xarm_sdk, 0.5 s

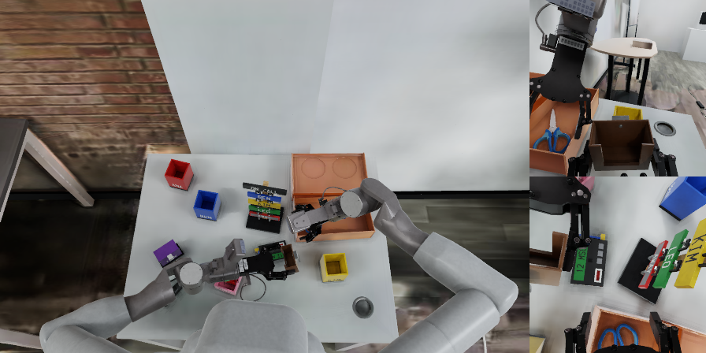R 410 -118 114, 5 50 -86, 92 31 23, 70. L 298 -80 141, 20 -98 -9, -97 -21 12, 63. Camera 15 -21 1214, 45 1 -89, 2 -100 0
right.set_servo_cartesian([410.2, -117.9, 114.1, 164.8, -26.7, 115.8])
right.set_gripper_position(844)
left.set_servo_cartesian([298.2, -79.9, 140.7, 128.7, -81.3, -26.9])
left.set_gripper_position(768)

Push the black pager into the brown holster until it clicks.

right.set_servo_cartesian([357.2, -80.2, 92.8, 171.0, -21.1, 112.3])
right.set_gripper_position(850)
left.set_servo_cartesian([282.3, 33.7, 134.2, 95.1, -77.8, 8.9])
left.set_gripper_position(273)
